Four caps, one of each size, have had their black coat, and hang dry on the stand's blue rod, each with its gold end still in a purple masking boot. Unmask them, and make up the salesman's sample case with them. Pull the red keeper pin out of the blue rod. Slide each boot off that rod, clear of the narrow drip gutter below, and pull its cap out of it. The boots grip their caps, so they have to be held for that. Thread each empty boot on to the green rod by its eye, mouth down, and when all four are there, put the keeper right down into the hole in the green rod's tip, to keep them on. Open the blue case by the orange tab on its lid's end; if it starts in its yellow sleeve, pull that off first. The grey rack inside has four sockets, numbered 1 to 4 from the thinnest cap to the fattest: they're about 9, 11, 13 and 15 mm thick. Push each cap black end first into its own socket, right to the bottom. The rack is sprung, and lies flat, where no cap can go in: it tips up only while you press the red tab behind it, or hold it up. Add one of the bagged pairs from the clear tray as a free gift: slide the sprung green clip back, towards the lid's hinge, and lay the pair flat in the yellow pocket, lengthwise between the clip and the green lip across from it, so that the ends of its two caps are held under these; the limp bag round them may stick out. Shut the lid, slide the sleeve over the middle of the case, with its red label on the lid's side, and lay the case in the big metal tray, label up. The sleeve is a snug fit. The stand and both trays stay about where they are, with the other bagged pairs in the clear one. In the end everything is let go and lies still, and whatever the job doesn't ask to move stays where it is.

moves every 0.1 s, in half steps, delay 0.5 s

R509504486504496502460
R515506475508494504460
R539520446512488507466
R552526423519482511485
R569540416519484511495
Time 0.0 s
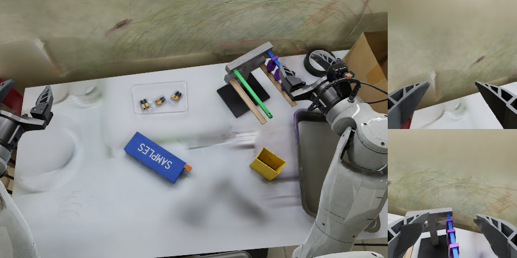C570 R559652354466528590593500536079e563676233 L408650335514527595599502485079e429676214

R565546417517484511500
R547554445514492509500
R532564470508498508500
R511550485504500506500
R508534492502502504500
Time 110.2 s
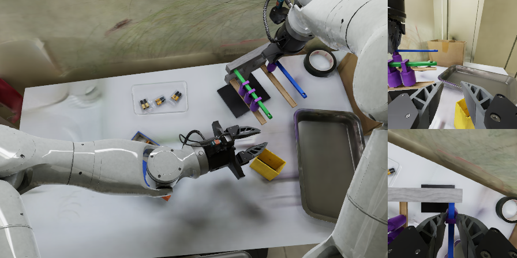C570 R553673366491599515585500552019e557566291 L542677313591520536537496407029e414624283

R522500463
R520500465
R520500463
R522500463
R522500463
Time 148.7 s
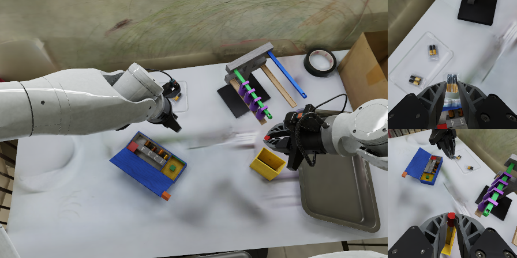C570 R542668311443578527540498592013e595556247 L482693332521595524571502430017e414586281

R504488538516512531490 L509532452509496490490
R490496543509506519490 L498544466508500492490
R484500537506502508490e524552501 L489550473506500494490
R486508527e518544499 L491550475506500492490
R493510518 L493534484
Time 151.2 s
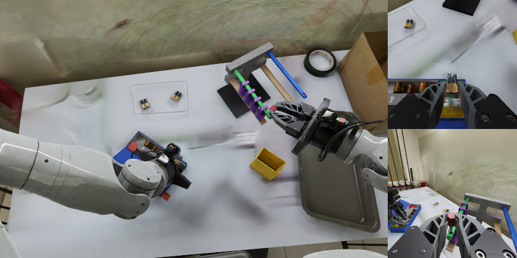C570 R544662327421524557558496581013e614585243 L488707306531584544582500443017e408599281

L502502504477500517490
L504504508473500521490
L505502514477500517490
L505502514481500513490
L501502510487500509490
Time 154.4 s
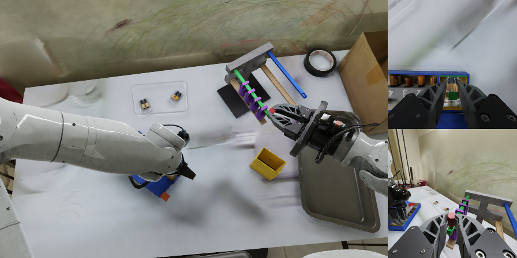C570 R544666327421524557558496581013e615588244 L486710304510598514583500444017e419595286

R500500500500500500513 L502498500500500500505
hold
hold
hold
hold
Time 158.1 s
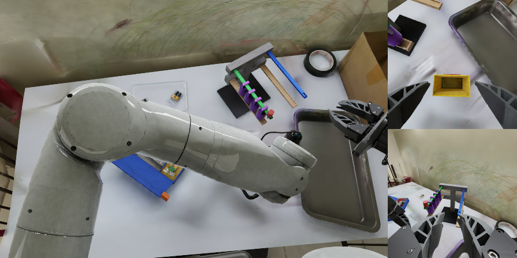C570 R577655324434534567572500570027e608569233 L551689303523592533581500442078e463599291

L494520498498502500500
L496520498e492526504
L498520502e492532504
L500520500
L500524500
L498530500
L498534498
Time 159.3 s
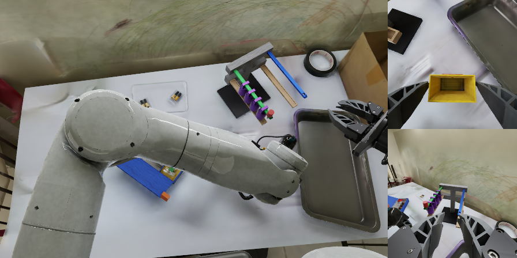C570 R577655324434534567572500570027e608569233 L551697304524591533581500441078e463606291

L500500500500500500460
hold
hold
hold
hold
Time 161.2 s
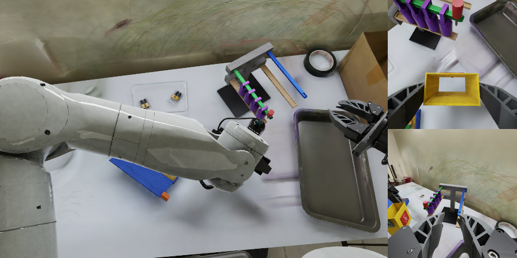C570 R577655324435535567572500570027e607569233 L527679307525591533580500440071e434599290

R377492481485472477500 L379490513513522479490
R375492479483470477500 L379490515513522479490
R383502474481476479500 L379490515513520477490
R386512468481480481500 L377488521513520477490
R394530452475486481500 L375488523513520477490
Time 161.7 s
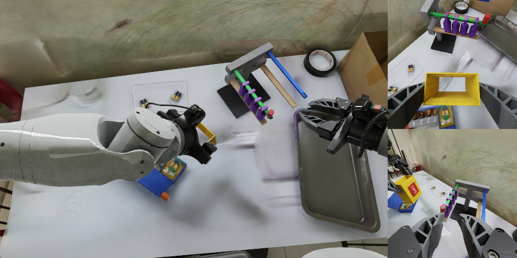C570 R557654322432551553560498580027e603562235 L500669314544582537568497427071e398598271

R401542444473490480500e460480576 L374486529515520477490
R407554435471494482500e451484585 L376488529515518479490
R414564427467498482500 L378490527513518481490
R416568423467500482500 L409496519509514486490
R416568423467498480500 L437500517506508492490
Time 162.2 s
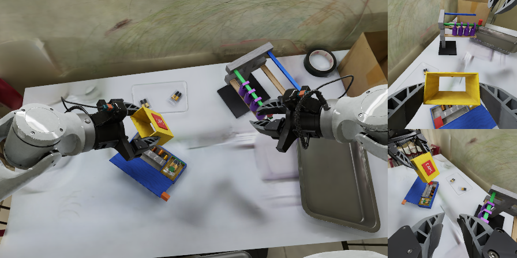C570 R530655317437571530545502589027e597557244 L471665317568565534548496412071e377605237

R416568421467498480500 L474500505502504496490
R416566427467498480500 L488502503
R418566427467498480500 L500502498
R418566429469500482500
R433560442477498487500
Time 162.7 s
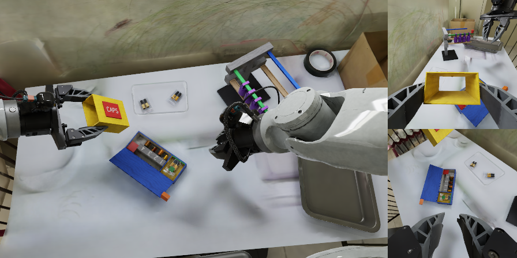C570 R508669303449586510548518586027e584555265 L445662323583548528532500405071e376607230

R448552455484498491500
R464546470492500496500
R471542476
R485526485
R495510490
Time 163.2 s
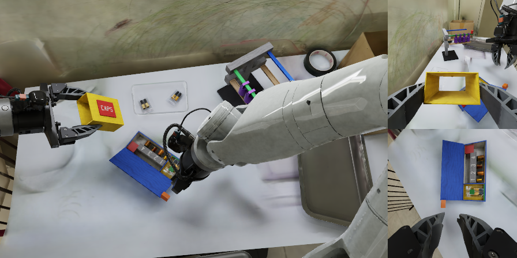C570 R489684287464592487554532578027e558560286 L443662323584547528531500405071e376607230

R496500496
R496500496
R498500496
hold
hold
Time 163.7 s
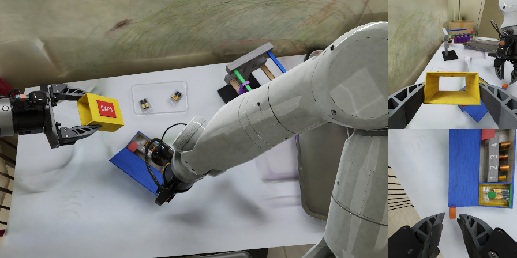C570 R482693281467593482555534577027e547567293 L443662323584547528531500405071e376607230

R498500496
R498500496
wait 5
R500504500508500496500
R498506498515498491500
R498508494527498479500
R496510496540498472500
R497524490531494478500
R496536492519494487500e446530507
R504530502508500492500e483534519
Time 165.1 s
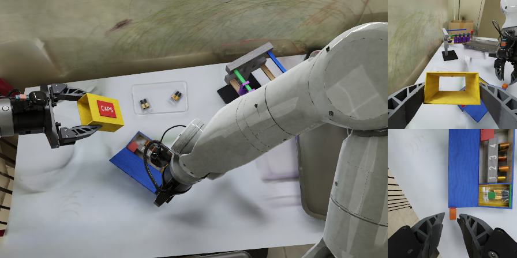C570 R482694281469594486555530577027e544567293 L443662323584547527531500405071e376607230

R502516506504500498500
R509494521
R516482529
R522478535e546486503
R522480537e546490505
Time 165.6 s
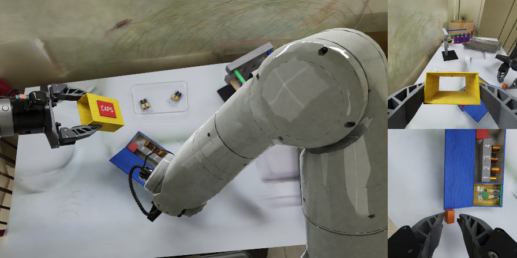C570 R482699280485599508557502582027e529566290 L443662323584547527531500405071e376607230

R524488537
R524494537
R526502539
R524508539
R522516535
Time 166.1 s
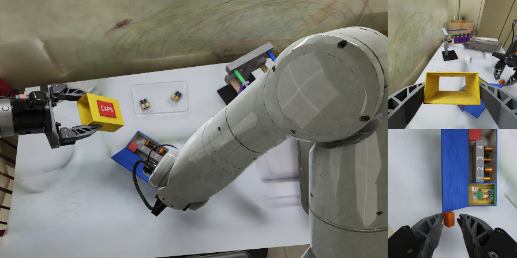C570 R485697285485598510557500582027e533567291 L443662323584547527531500405071e376607230

R522522533
R519526527
R517528525
R511526519
R509524515
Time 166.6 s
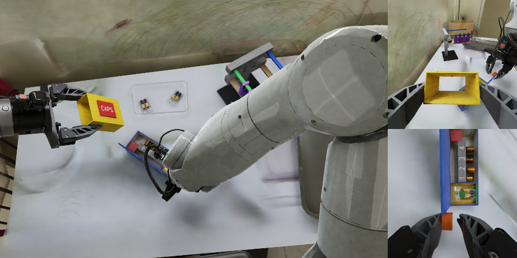C570 R490698293485598510557500582027e540566292 L443662323584547527531500405071e376607230

R507522510
R505524510
R502518508500500500540
R500510506502500502540
R492492504506500506538
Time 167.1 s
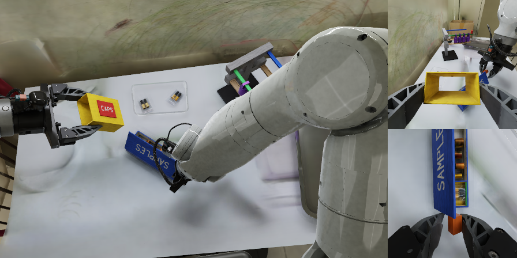C570 R494704298485598510557500582027e540570295 L443662323584547527531500405071e376607230

R488480499506500508519
R480478499506500506508
R476484505
R472492502
R472496506
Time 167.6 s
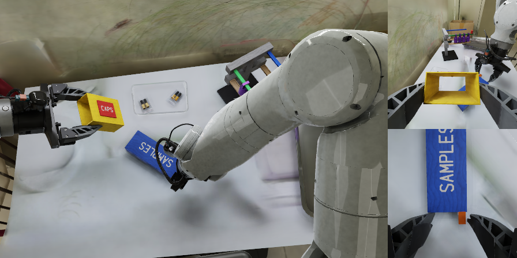C570 R494707299484598511557500582065e540573297 L443662323584547527531500405071e376607230

R482500507
R494500504
hold
hold
hold
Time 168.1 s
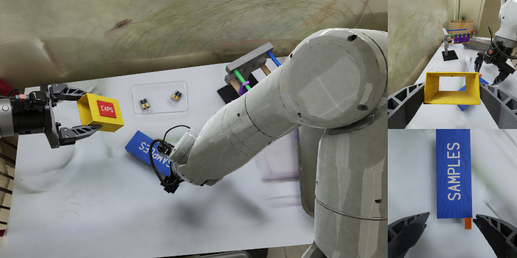C570 R488704299481597514557500582078e539572296 L443662323584547527531500405071e376607230

hold
R501506510500496500500
R503512518500490502500
R503526516
R502534508
R498538504
R498540504
R500526502500502498460
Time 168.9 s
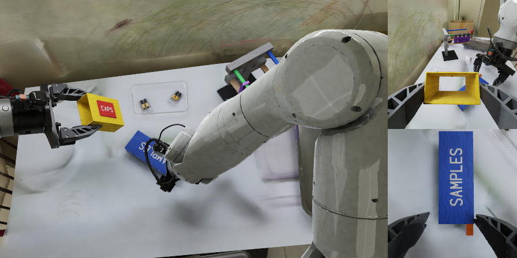C570 R487704300480597513555500584078e538573296 L443662323584547527531500405071e376607230

R500510500500500498460
R500500502500500500460
R500500502500500500460
R500500502500500500460
R500500502500500500460
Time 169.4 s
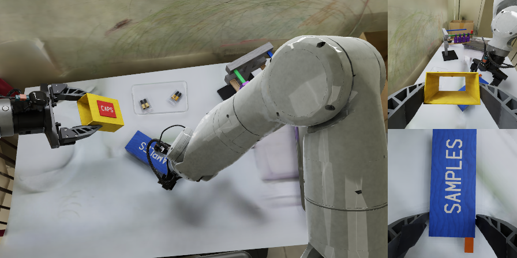C570 R486712302479597513554500584072e536579299 L443662323584547527531500405071e376607230

hold
hold
hold
hold
R502486500
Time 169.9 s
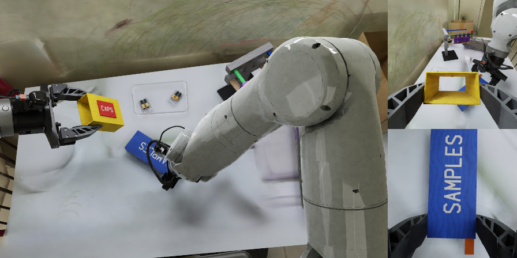C570 R486713301480597513554500584064e536579299 L443662323584547527531500405071e376607230

R504472500500498502490
R518462505505484518490
R534460510510472533490
R556464509510470537490 L506498492502504496490
R558464509512468539490 L513494485502508492490
R557464511512468539490 L526492467501514486490
R557464511510470539490 L538488456503520482490
R555466513510472537490 L545486446503524480490
R555468519510474535490 L549484445501526478490
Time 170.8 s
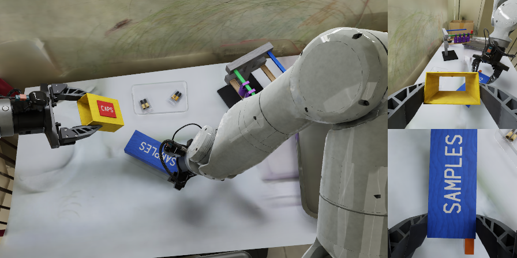C570 R490706302463592512540504592064e546574297 L443662323584547527531500405071e376607231

R539476514509482525490 L547486446501526478490
R527486514505490516490 L547488448503524480490
R510492503502494508490 L538500466503514488490
R506498504 L529510484500506494490
L524516495
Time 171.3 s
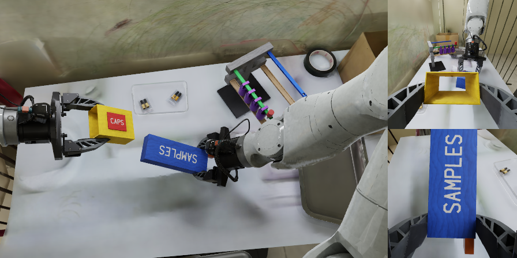C570 R502696303431572503508503600064e565573294 L451658313593533514515500401071e376608231

L524518499
L514512499
L504504498
hold
hold
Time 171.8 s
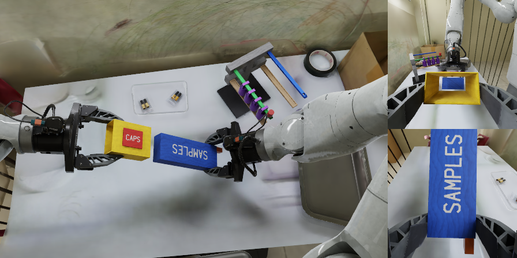C570 R507694304424565500500501600064e572574292 L461657305598521501501500400071e376609235

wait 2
L506506500
L510510499
L514512497
L514512499
L514510499
L512510499
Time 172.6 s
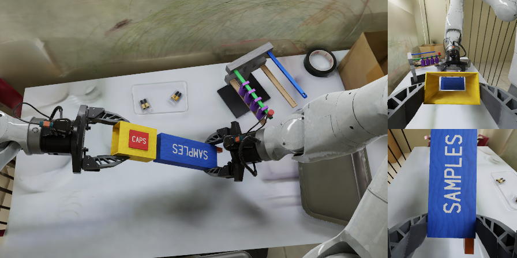C570 R507694305424565500500500600064e572574292 L463659305598521501501500400071e377609237

L510506499
L510506499
L512508499
L510508499
L506504500
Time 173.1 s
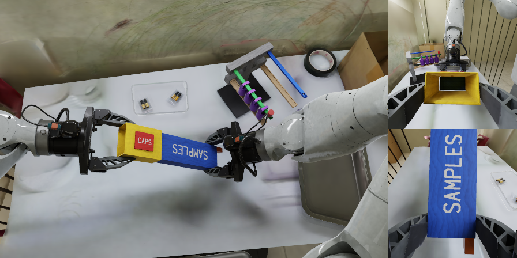C570 R507694305424565500500501600064e572574292 L466661305598521501501500400071e377610238

hold
hold
hold
hold
L506506500
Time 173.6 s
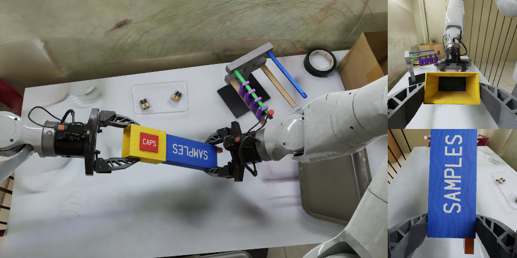C570 R507694305424565500500500600064e572574292 L469663304598521501501500400071e378610240

L510510501
L524518499
L534524500
L542530498
L542530498
L542532498
L542532500
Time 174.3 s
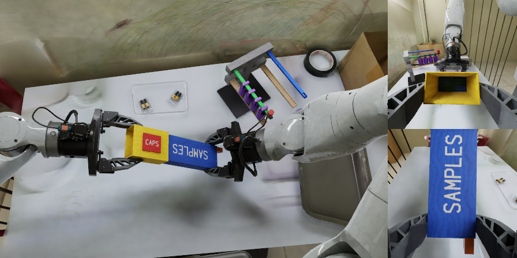C570 R507694305424565500500500600064e572574292 L470664305598521501501500400071e378611241

L544532500
L544532500498502500490
L540530500
L538530500
L528522500
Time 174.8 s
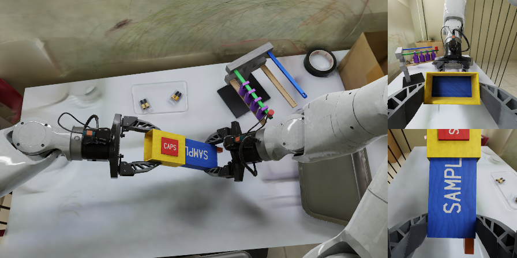C570 R507694305424565500500500600064e572574292 L481671304598521501501500400071e381613248

L518516501
L508508500
L502504500
hold
hold
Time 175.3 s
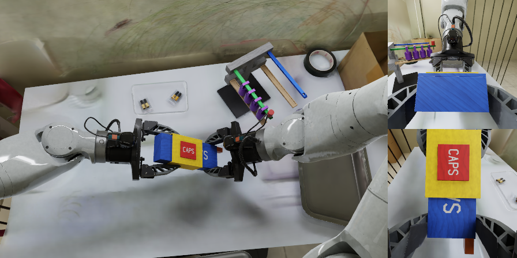C570 R507694305424565500500500600064e572574292 L491679304598521500500500400071e385617256

L500502502500500500514
L500502502500500500508
L498500502500500500507
hold
hold
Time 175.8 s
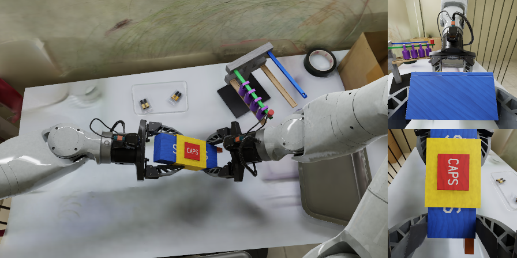C570 R507694304424565500500500600064e572574292 L493680304598521500500500400071e386618258

hold
L494498500
L486496499
R510500497500504498490 L470494500
R523500491500506498490 L458490502
R549498479500512494490 L450488505
R570496472500518492490 L446488505
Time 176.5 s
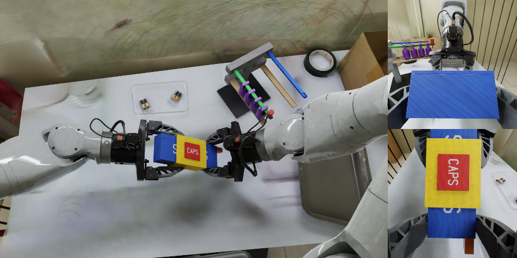C570 R507694304424565500500500600064e572574292 L492680304598521500500500400078e386618257

R590494465499518488490 L448488505
R604492466497516486490 L450488503
R614492468497514482490 L464490502
R620492469497512482490e523460451 L478494505
R622492473497514482490e521464451 L492498502
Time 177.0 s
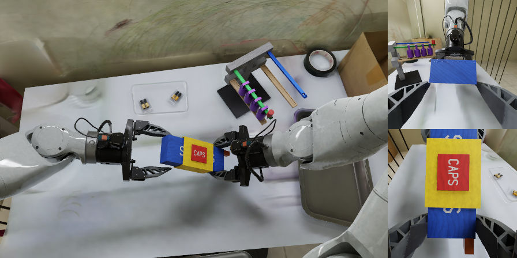C570 R513694302426567504506500600064e574572290 L484678304598521499500499400078e383616253

R623492481497520482490 L496498502
R623494485495524480490
R627498487493528480490
R631498493493532480490e512484471
R633498493493532480490e516488471
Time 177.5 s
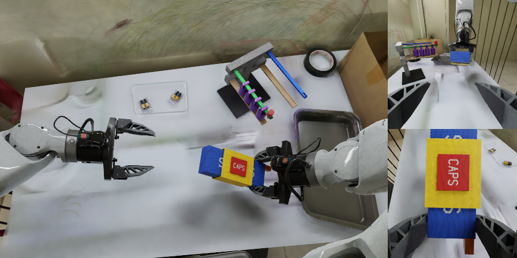C570 R540692293437577510518501598064e579563280 L475676304598521500500499400078e381615249

R624498497495536480490
R618502496493538480490
R584508495491544485490
R558514499489550489490
R530518496488556493490
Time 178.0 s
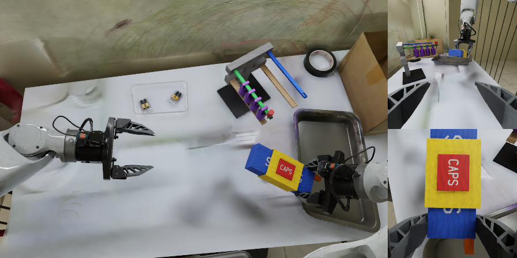C570 R570691288453587518540503592064e581558273 L474676304598521500500500400078e381614248

R520520497488558493490
R512522497488558493490
R512522501490558493490
R510522501490556495490
R510524501490554497490
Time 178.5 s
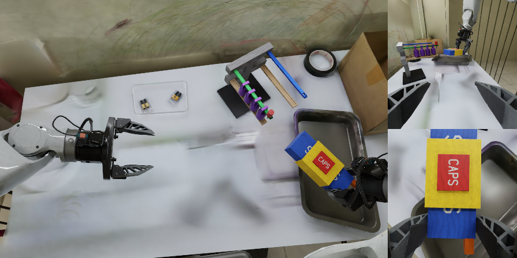C570 R592693289474593526573502568064e583557271 L474676304598521500500500400078e381614248

R506534502494536498490
R502544500496520498490
R502546498498508500490
R502544498
R504532498
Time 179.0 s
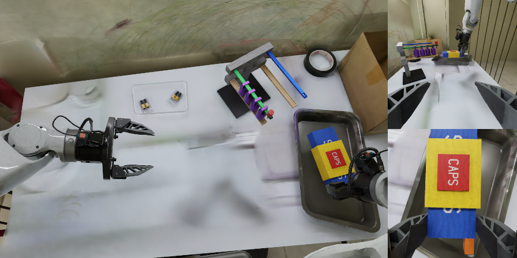C570 R596699288494597525598501520064e586559270 L474676304598521500500500400078e381614248

R504522498
R504512500
R504504502
R504500502
R504500500
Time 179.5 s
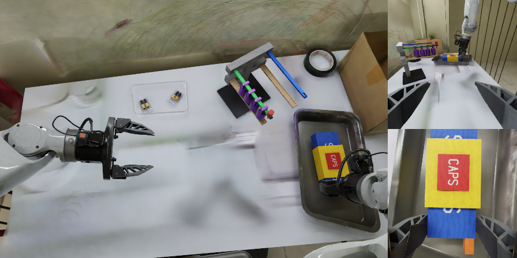C570 R597709288498597524600501507064e592566271 L474676304598521500500500400078e381614248

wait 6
R502502500
hold
R500504500
R500504502
R500504502500500500515
R498502500500500500515
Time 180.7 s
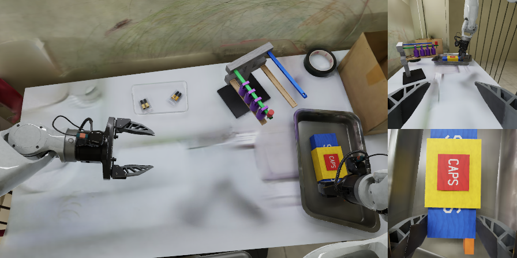C570 R597711288498597524600501507064e594569272 L474676304598521500500500400078e381614248

R498502500500500500514
hold
hold
hold
hold
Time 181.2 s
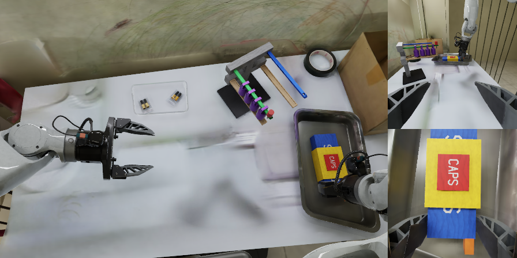C570 R597711288498597524600500507070e594569272 L474676304598521500500500400078e381614248

R498482496
R498462496
R502450498
R502450496
R502440494
R502430492
R504442496
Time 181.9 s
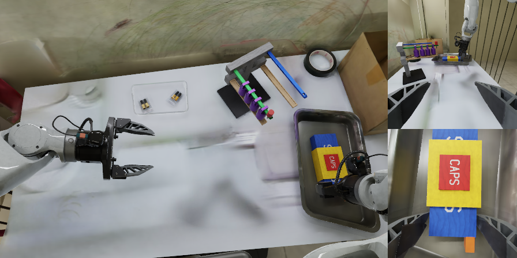C570 R597710288498597524600501507078e593567271 L474676304598521500500500400078e381614248

R504460496
R500482498
R500494498
hold
hold
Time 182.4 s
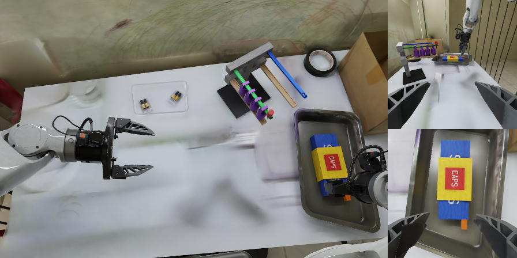C570 R597696287498597524600501508078e584556267 L474676304598521500500500400078e381614248

hold
hold
hold
hold
hold
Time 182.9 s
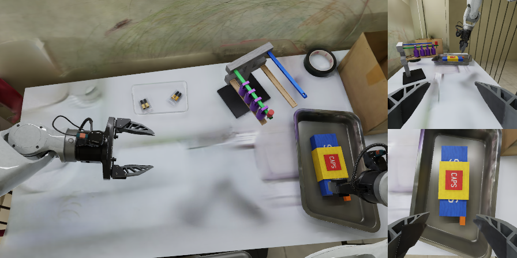C570 R597692287498597524600500507078e581552265 L474676304598521500500500400078e381614248

hold
hold
hold
hold
hold
